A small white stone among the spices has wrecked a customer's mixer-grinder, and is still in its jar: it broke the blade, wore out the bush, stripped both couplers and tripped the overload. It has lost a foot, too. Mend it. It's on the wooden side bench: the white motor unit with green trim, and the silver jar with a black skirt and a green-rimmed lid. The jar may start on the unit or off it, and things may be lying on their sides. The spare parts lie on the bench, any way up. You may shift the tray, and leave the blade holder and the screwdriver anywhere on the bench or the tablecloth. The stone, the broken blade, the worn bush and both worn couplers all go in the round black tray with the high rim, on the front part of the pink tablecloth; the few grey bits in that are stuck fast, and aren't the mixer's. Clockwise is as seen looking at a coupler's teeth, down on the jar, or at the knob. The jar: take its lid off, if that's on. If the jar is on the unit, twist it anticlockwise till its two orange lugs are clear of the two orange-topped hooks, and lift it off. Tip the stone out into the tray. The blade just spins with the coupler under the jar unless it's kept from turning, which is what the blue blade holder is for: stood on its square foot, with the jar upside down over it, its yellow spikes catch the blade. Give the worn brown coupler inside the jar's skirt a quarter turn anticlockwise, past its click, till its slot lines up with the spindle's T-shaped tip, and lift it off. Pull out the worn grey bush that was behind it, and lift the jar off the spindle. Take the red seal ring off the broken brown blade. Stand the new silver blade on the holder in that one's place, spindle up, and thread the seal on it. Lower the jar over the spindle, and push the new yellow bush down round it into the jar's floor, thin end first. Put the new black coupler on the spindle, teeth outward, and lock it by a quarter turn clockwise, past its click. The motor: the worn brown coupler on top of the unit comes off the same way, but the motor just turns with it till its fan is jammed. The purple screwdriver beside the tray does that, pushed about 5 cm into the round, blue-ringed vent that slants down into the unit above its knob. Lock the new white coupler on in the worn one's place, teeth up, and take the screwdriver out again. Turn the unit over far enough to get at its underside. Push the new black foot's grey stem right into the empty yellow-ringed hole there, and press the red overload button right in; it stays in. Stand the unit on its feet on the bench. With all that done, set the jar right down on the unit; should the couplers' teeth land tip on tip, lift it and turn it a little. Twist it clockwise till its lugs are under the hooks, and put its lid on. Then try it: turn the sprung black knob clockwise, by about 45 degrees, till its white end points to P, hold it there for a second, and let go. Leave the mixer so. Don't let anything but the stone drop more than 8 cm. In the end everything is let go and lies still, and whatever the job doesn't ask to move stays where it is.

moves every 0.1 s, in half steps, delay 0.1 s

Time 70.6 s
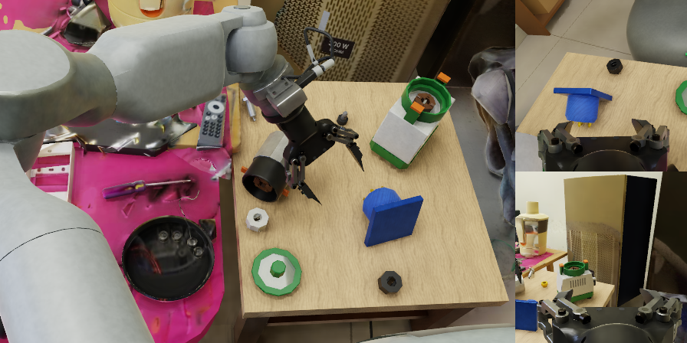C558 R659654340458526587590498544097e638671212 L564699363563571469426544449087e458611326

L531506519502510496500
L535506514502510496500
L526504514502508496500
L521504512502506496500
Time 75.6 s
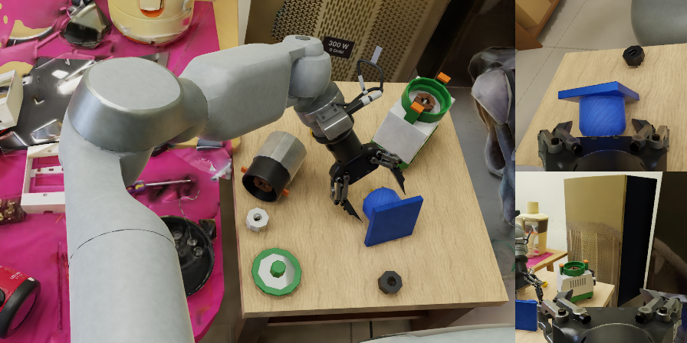C558 R659654340458526587590498544097e638671212 L585712361563569463423548459081e478623332

L500500500501500498460
L496502498500500500460
L498500499500500500460
L498500499500500500460
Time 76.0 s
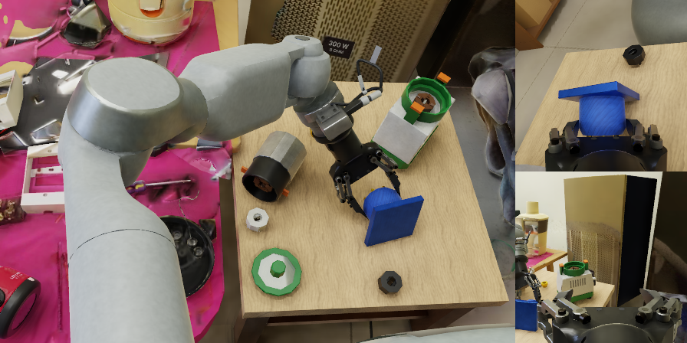C558 R659654340458526587590498544097e638671212 L585712362563569463423548459065e478623332

L499500497500500500460
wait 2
L499472497
L499444497
L505428503509500495490
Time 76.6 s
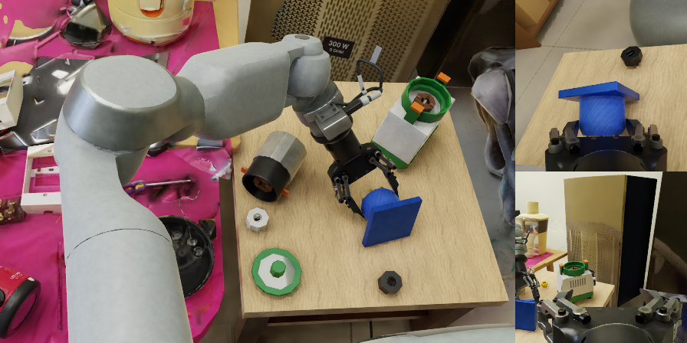C558 R659654340458526587590498544097e638671212 L583708361561570464422547459065e474620331

L513426506520500490490
L513444501530500487490
L513456500535502485490
L513464495537504486490
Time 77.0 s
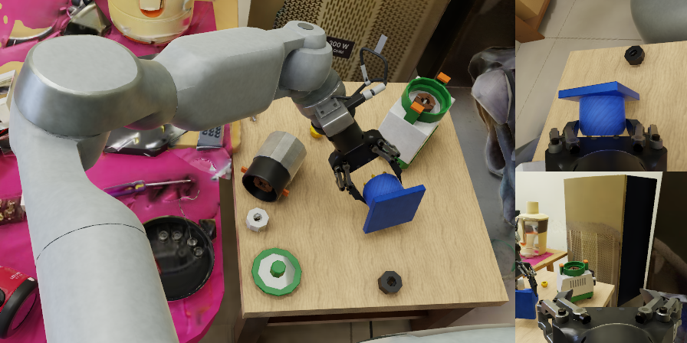C558 R659654340458526587590498544097e638671212 L582703364564574478424557469065e466614329

L516464499537502486490
L515464500539502487490e460468486
L515466500538502489490e468464488
L508476497538504493490
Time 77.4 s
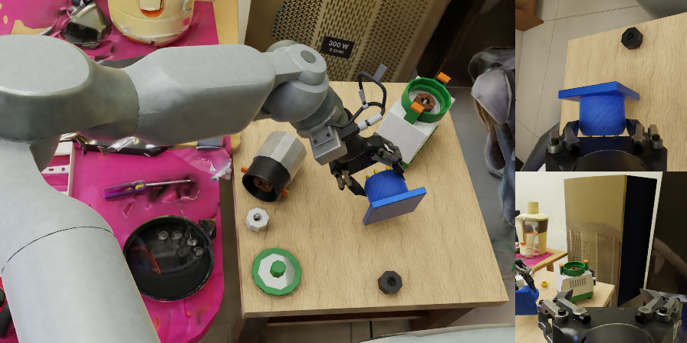C558 R659654340458526587590498544097e638671212 L583699366568573499428568488065e457611326

L504484495537502497490
L507480499538502498490
L511478501538502498490
L509482500538502498490
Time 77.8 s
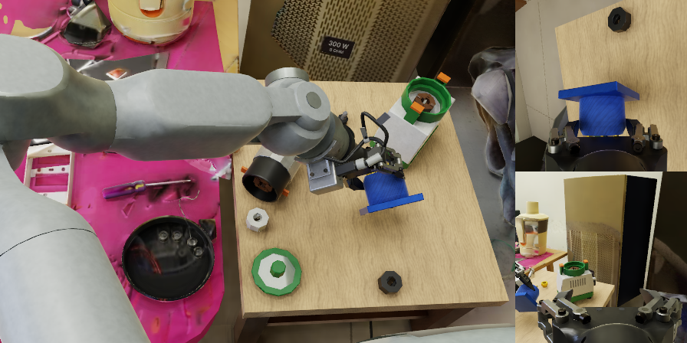C558 R659654340458526587590498544097e638671212 L582698367568571519427568507065e452608324

L506484501539502501490e498480499
L506486501539500502490e506476505
L506486501540502505490
L507488499539502507490
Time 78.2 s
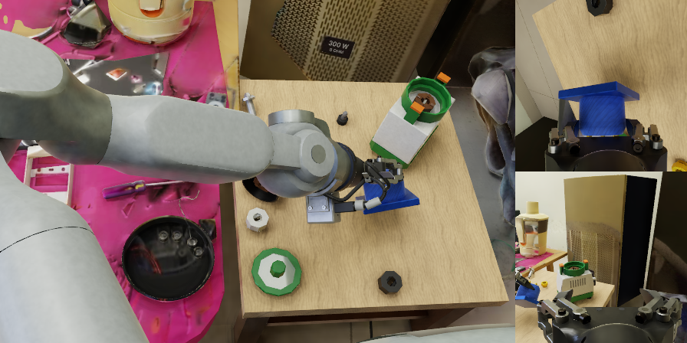C558 R659654340458526587590498544097e638671212 L581698369564565541424558528065e454606324

L505488503539500507490
L507488503538498509490
L506490505538498509490
L509490504537498510490
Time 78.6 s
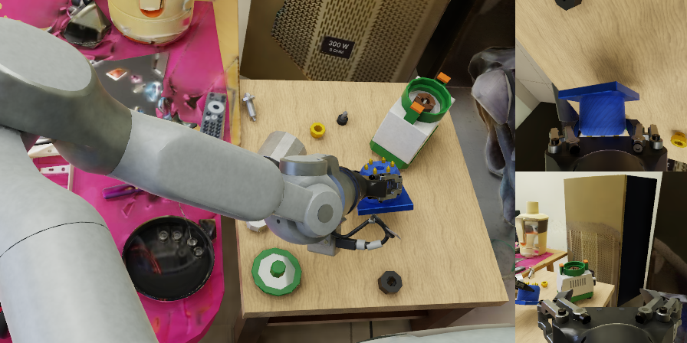C558 R659654340458526587590498544097e638671212 L580698370559558557419545539065e459606327

L506494507536496512490
L507496503536498512490e543532516
L506496505537496515490e539546511
L504500506535492514490
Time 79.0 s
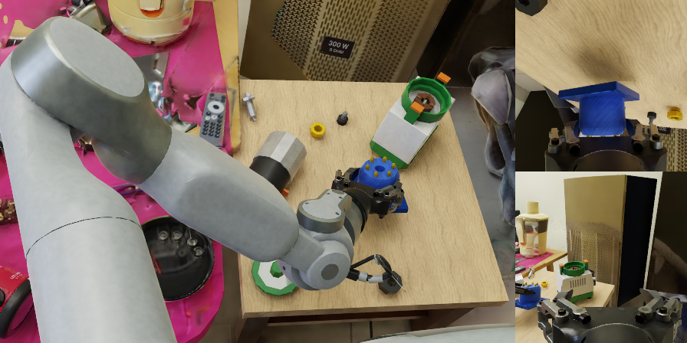C558 R659654340458526587590498544097e638671212 L579699371550548572413523545065e469610331

L509496509535494514490
L507512510533494515490e551556504
L504522511528494515490e534578494
L503516508516494508490
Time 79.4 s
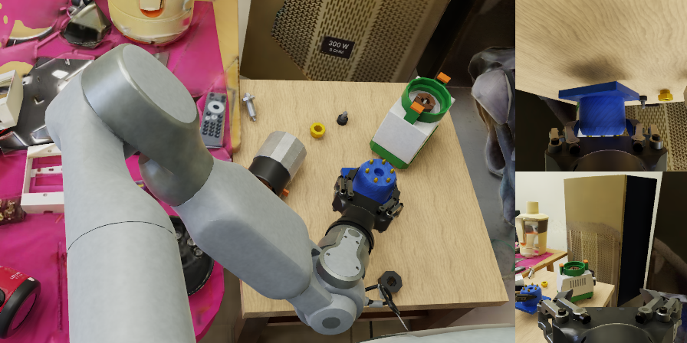C558 R659654340458526587590498544097e638671212 L578704372541536584410500543065e479621332

L510504507509498500490
L508506506e479546484
L504510506e470552479
L504502511
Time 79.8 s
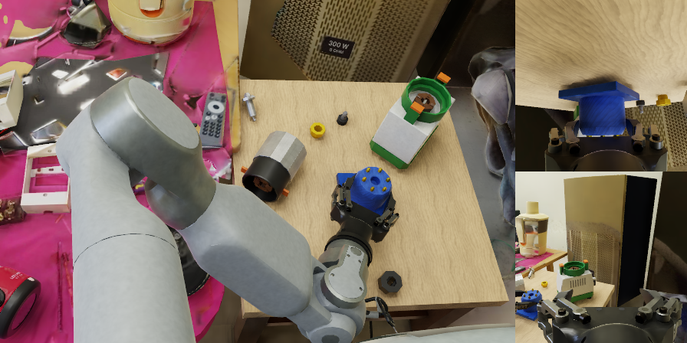C558 R659654340458526587590498544097e638671212 L579708371540535585410499543065e479628331

L508494512
L506498507
L506502507e492522490
L504506506e490524489
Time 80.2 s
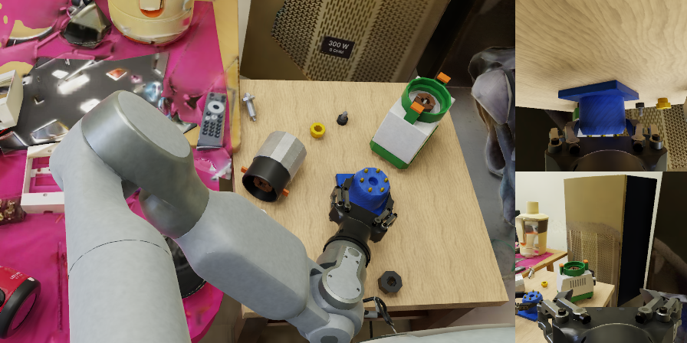C558 R659654340458526587590498544097e638671212 L580708372541533585410499543065e477632329

L501506503
L499506502
L499506502
L499504502
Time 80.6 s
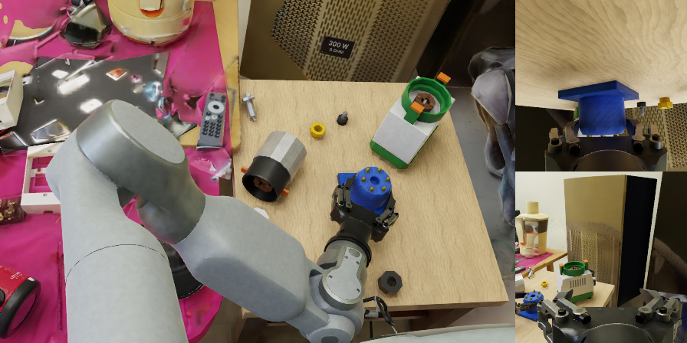C558 R659654340458526587590498544097e638671212 L580708373541532585410500543065e476634328

L499504502
L499506502
L497506501
L497506501
L499504502
L499504502
L497506501
L497506501
L499504502
L499504502
L497506501500498500532
L497506501500498500532
L499504502500500500528
L502500501500500500511
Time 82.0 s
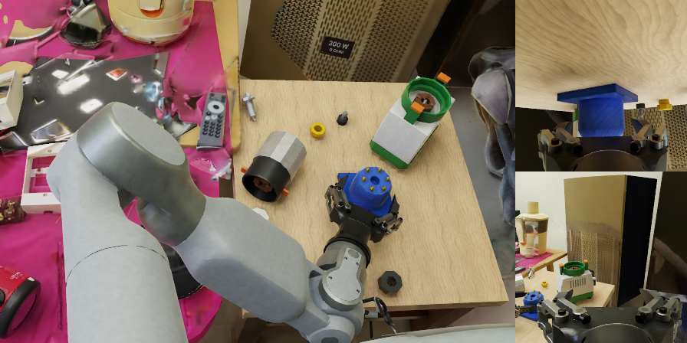C558 R659654340458526587590498544097e638671212 L580709373541532585410500543094e477634328

hold
hold
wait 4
L489490477
L478480452
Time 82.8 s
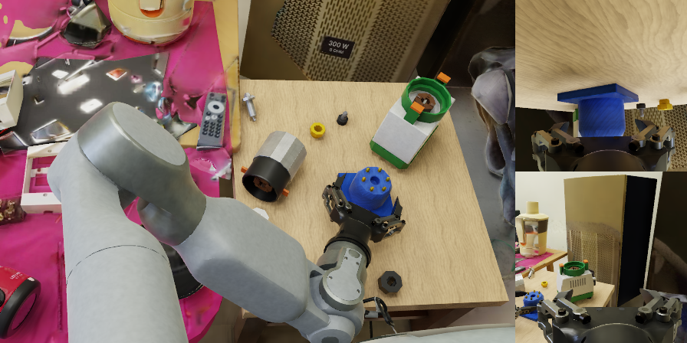C558 R659654340458526587590498544097e638671212 L578707371540532586409499542096e475634328

L472474436
L469470437496502500500
L453452463489504504500
L442432487486504507500e418416495
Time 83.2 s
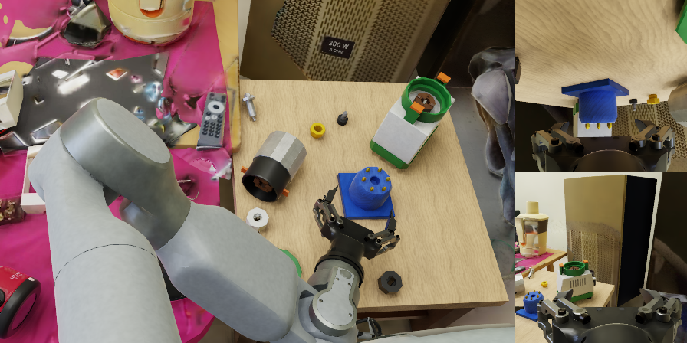C558 R659654340458526587590498544097e638671212 L571702362540536584410499543096e469628327

L437434502487504505500e417410488
L445446499488504503500
L444460503489502504500
L442474502489504504500
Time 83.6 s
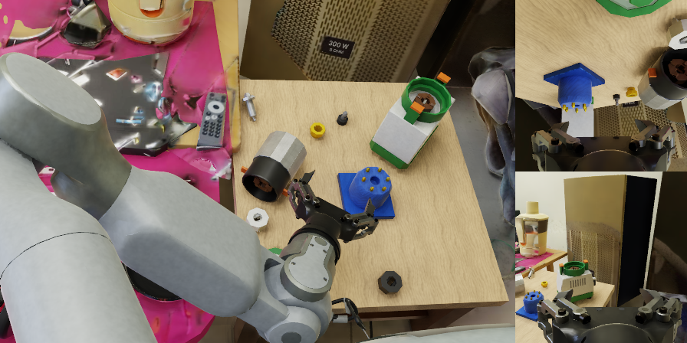C558 R659654340458526587590498544097e638671212 L559692363539545580410499544096e453613323

L433482502489504506500
L432486504488502508500
L435494503489502506500
L435502503489502506500
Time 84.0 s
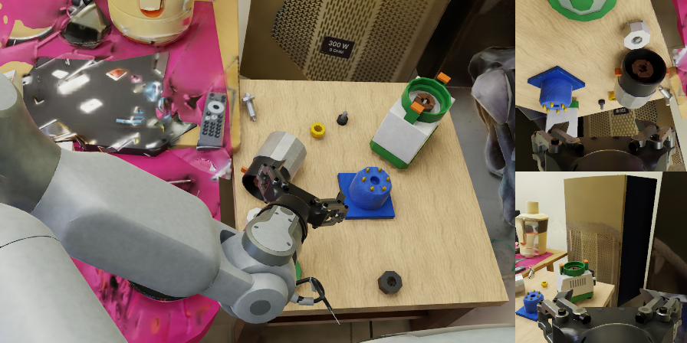C558 R659654340458526587590498544097e638671212 L544690364539555574412499547096e439601314

L435508503489502506500
L462502502494502504500
L471512502494500504500
L477520498492502503500
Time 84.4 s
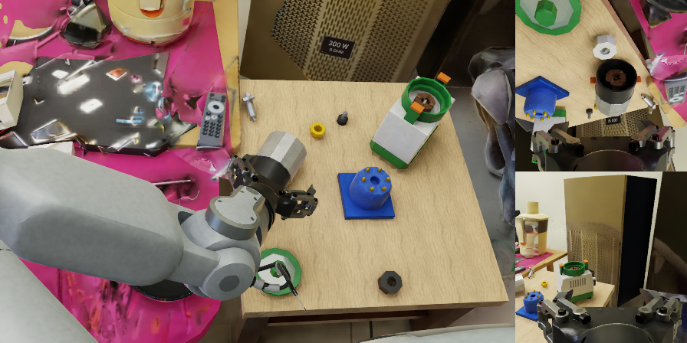C558 R659654340458526587590498544097e638671212 L537691364539559571412500548096e432596307

L472520503
L476516504497500503500
L481516502
L483510503497500501500
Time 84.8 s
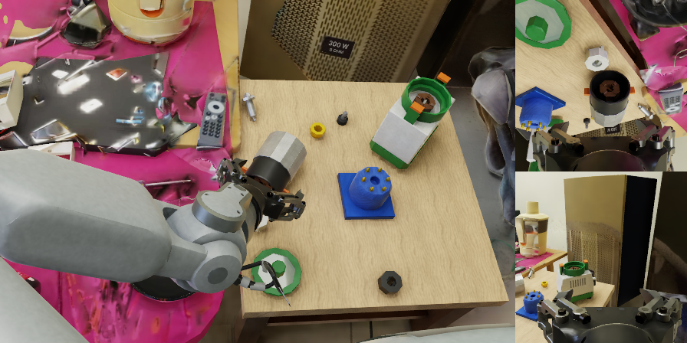C558 R659654340458526587590498544097e638671212 L533694365538562569413500549096e430596304

L487510500
L487508500497500501500
L488510501
L488510503497498503500
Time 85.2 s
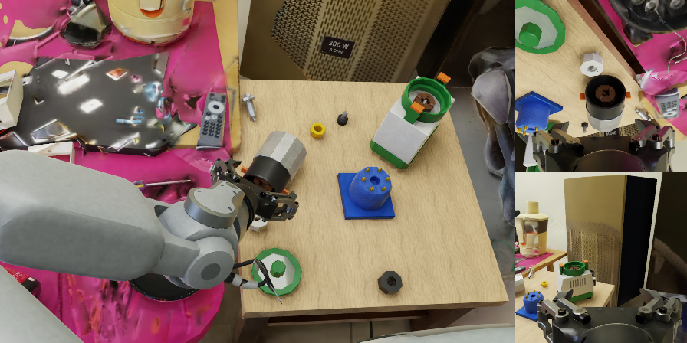C558 R659654340458526587590498544097e638671212 L531696365538563567413500549096e429595303

L488508501
L496502500
hold
hold
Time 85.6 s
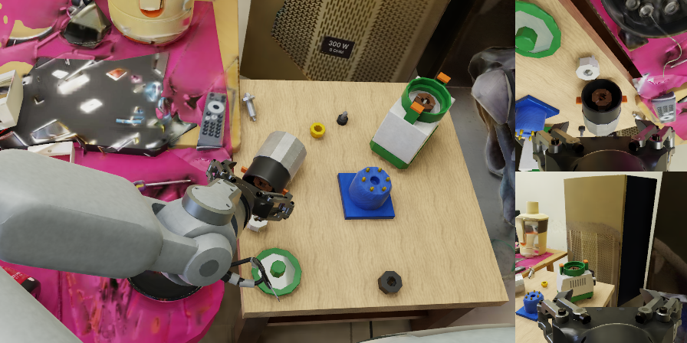C558 R659654340458526587590498544097e638671212 L530697365537565567412500548096e430596304

hold
L510518522
L518536541
L521536549
L519528544
L514514526
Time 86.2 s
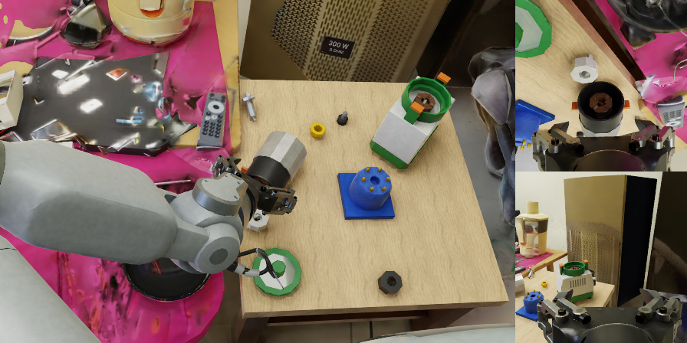C558 R659654340458526587590498544097e638671212 L533705372537565566413500548096e434599310

L513512524
L513514524
L513514524
L510506516
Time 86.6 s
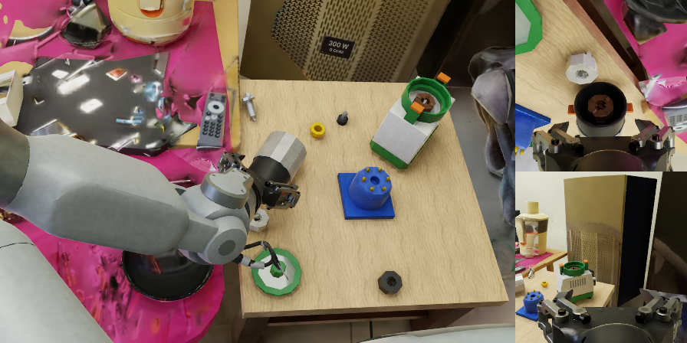C558 R659654340458526587590498544097e638671212 L535708376536565567412499548096e438601313

L509504513
L511504514
L509504513
L509502513
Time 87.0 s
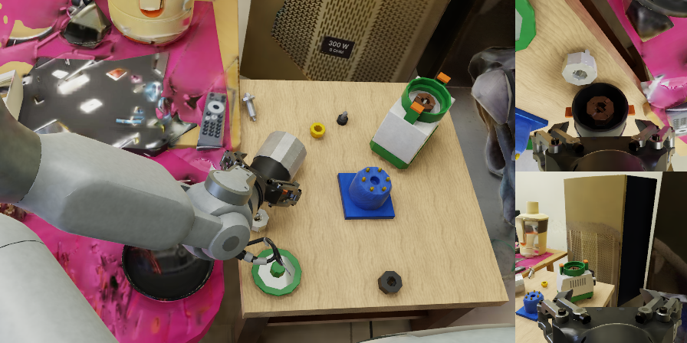C558 R659654340458526587590498544097e638671212 L536710378536565567412499548096e439603315

L509504513
L510502511
L508502510
L507500508
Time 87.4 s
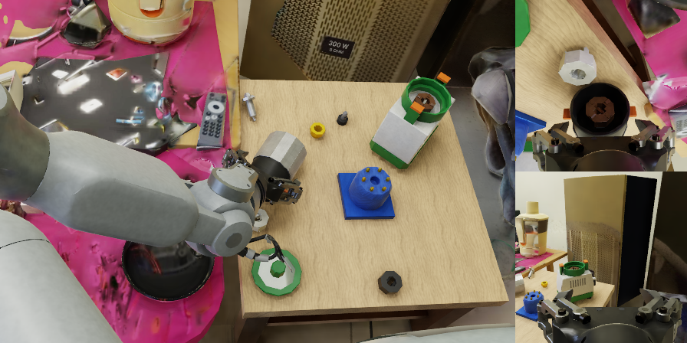C558 R659654340458526587590498544097e638671212 L536712380536565567412499548096e441604316

L506498505
L507496503
L507494503
L505494504
L505494504
L505494504
L505494503
L505494503
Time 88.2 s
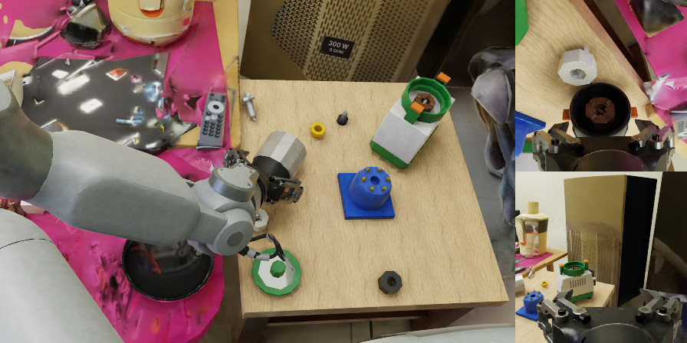C558 R659654340458526587590498544097e638671212 L537712380536565567412500548096e441604316

L504496502
L504496502
L504498502
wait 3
L500498500501500498460
L500498500500500500460
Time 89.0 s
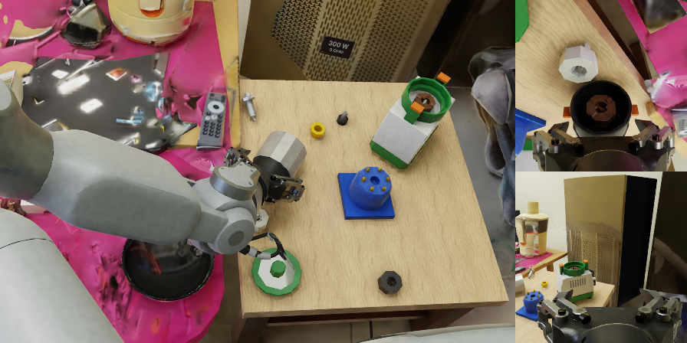C558 R659654340458526587590498544097e638671212 L537711381537564567412500548086e441604316

L498500499500500500460
L498500499500498500460
L498500499500498500460
L501500498500500500460
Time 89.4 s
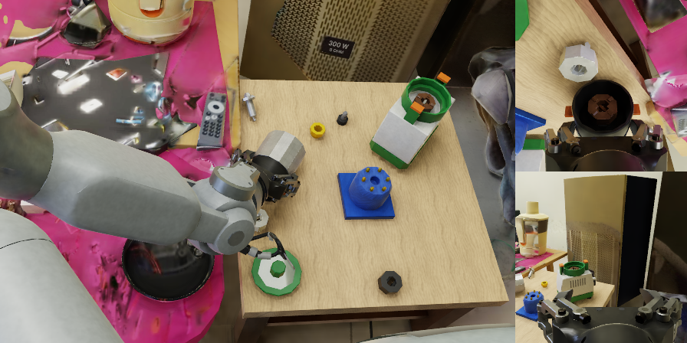C558 R659654340458526587590498544097e638671212 L537711381536564567412500548075e441604316

hold
hold
L501472498514500493490
L503444499529500485490
L488444479523498478490
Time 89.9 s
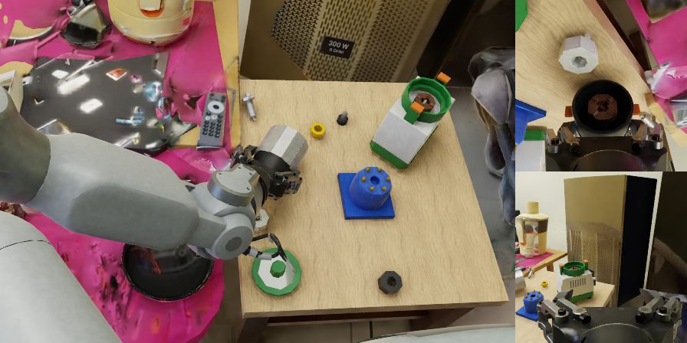C558 R659654340458526587590498544097e638671212 L538703381541552575412500548075e437605312

L479452464516498474490
L467464452504498473490
L462480439493500472490
L459484446491498476490
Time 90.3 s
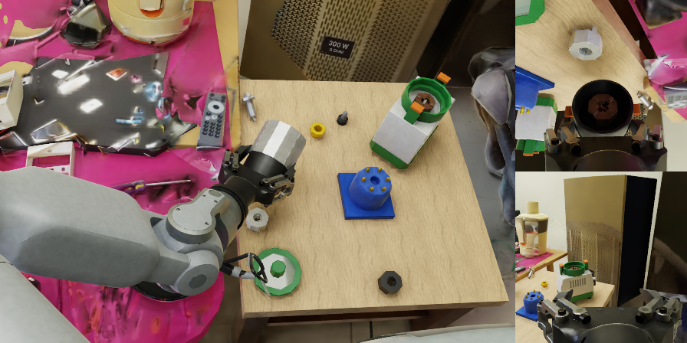C558 R659654340458526587590498544097e638671212 L532696374548542577413514547075e428607302

L461486447493498477490e442510411
L461486442493498477490e442512401
L457486440491498476490
L479484464496500485490
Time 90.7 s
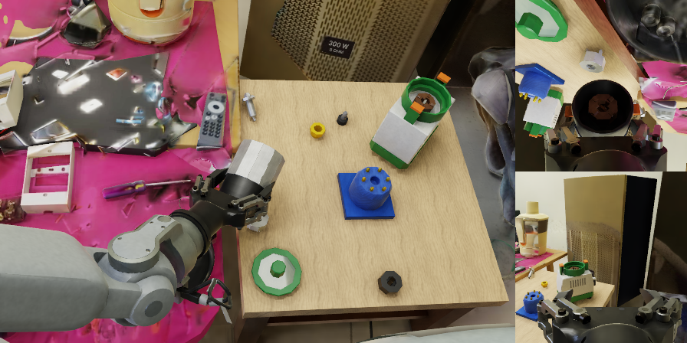C558 R659654340458526587590498544097e638671212 L523693362554538575416532545075e417607282

L472494461495500487490
L467490447493500481490
L451498440490498478490
L474496461493500486490
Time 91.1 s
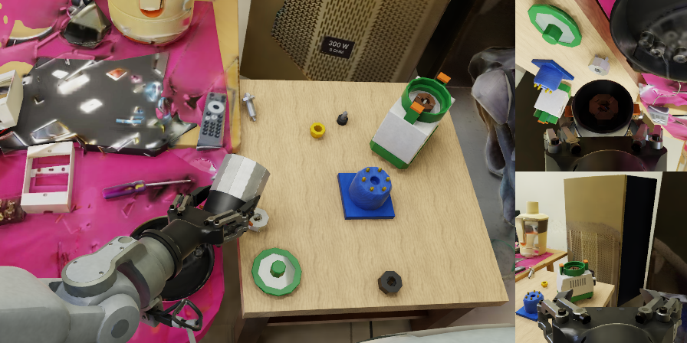C558 R659654340458526587590498544097e638671212 L517692352559534573421544543075e412606267

L469498462492498488490
L466492449491500481490
L453498439490500478490
L469500462495500487490
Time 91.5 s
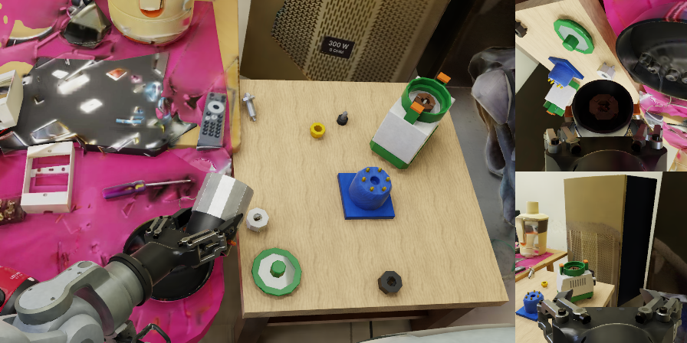C558 R659654340458526587590498544097e638671212 L511690344564530571428555542075e410605253

L467506463492498488490
L464500448489502482490
L451504440487500481490
L467504463492498488490
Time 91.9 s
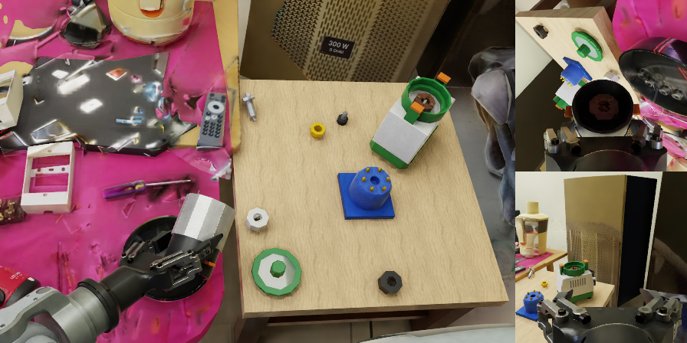C558 R659654340458526587590498544097e638671212 L504690334568527569435566538075e410604239

L469506462491500485490
L464504448488502479490
L453514445487500481490e515504434
L454518446483502479490e514506447
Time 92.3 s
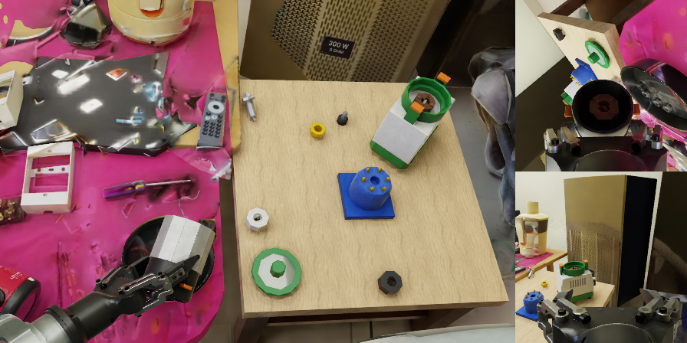C558 R659654340458526587590498544097e638671212 L497691325572523566445576534075e412603229

L456518447480502476490
L466514464485500484490
L483514485477498498490
L497508501467500505490
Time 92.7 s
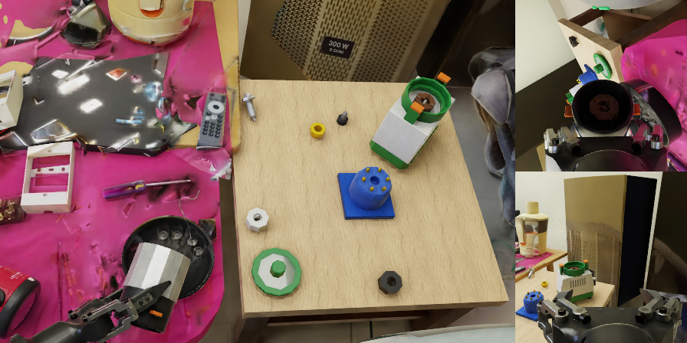C558 R659654340458526587590498544097e638671212 L491695317574526562453586521075e414603221

L505492513468500507490
L509488515467500509490e517504457
L511488514465500508490e513510466
L511484518468500507490
